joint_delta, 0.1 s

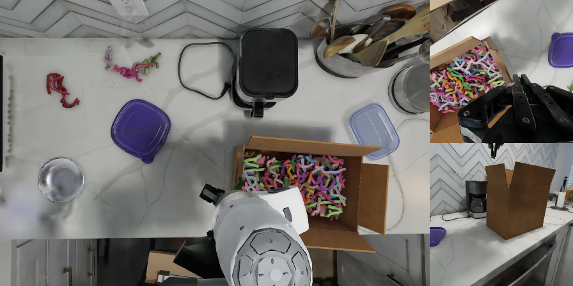R joints 10 -17 0 -101 2 87 31, 455 94 364, 1 2 -100, 36 93 2, 8. Camera 542 154 967, 3 -2 -100, 15 -99 3

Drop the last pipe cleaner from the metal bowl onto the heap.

R484495473496484492455492
